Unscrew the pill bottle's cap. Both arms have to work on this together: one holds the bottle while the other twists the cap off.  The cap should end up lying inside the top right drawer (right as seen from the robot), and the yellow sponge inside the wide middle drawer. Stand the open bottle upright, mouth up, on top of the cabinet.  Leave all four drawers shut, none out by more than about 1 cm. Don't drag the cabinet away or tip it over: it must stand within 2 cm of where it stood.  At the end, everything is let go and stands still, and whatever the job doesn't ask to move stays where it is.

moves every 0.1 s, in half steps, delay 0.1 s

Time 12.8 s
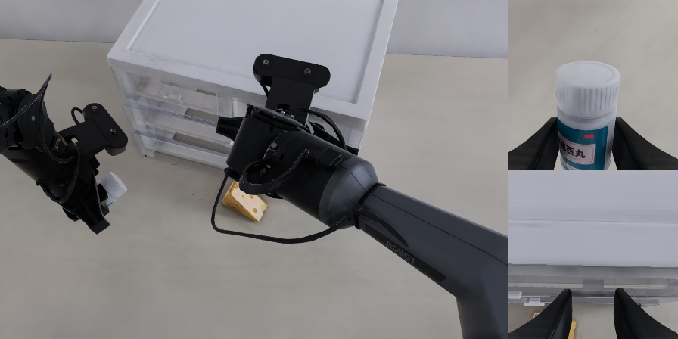C558 R514632345518576562596501471028 L445654332512598514561504421035

R478506413 L531476478545496482490
R478506409 L533474478545496482490
R478504409 L531472478545498484490
R478504411 L531470476547498484490
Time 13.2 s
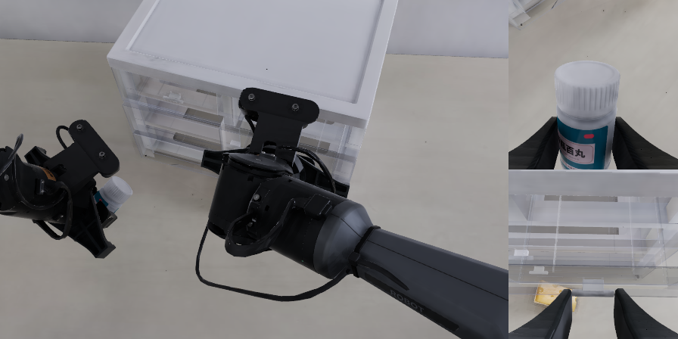C558 R509632331518576562596501471028 L450649327523588541565518426035

R478504413 L531468476547500486490
R482502423 L529468477547500486490
R485502435 L529466475549500486490
R492500456 L529464473549502488490
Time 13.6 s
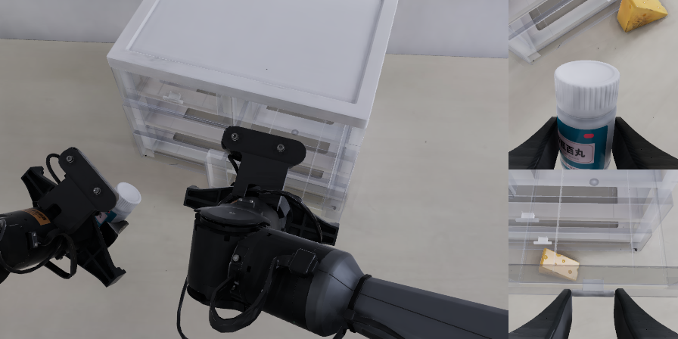C558 R506632321518576562596501471028 L455644322529575560566529431035

R497500472 L529462473549502488490
R501500482498500500529 L529460471547504488490
R499500484498500500529 L530458468547506488490
R497494472498500500518 L530454466547508488490
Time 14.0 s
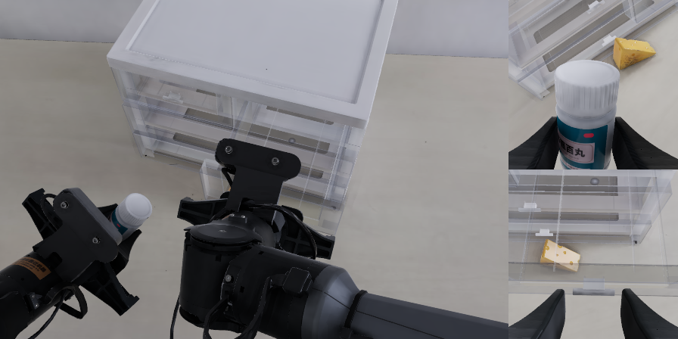C558 R505632318518576562596501471054 L462637316538552577566543439035

R496486462 L530452464548510490490
R490472458493502518500 L532446464548510490490
R488460461486506537500 L534440464548510492490
R480448465479512555500 L535440474544506492490
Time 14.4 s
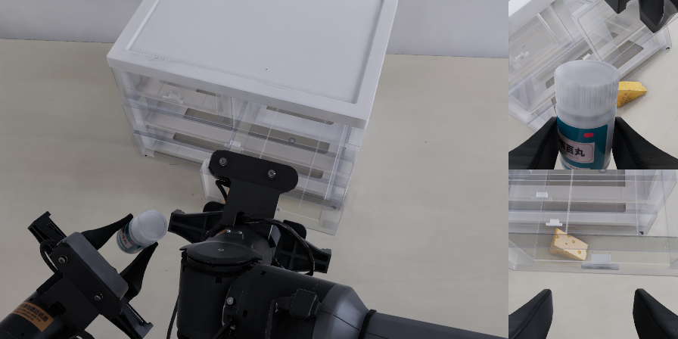C558 R502630313512578561596506473056 L469630310547531583564552444035

R471438471473514569500 L535446482538504494490
R465432478472516577500 L530468497528502503490
R461426478472516579500 L526488505520502509490
R459422476472516579506 L531490521514502507490
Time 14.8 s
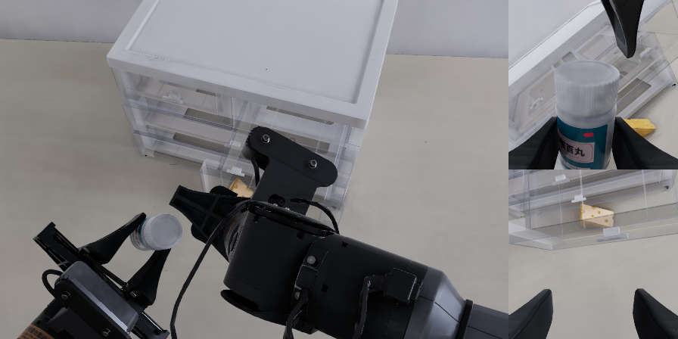C558 R498621308487586550586535462056 L474623307550514586565560453035

R457418476470514580506 L540486530510502504490
R461428480475512567500 L540484530508502500490
R467438484479510557500 L533486526
R479462489488506535500 L521492517
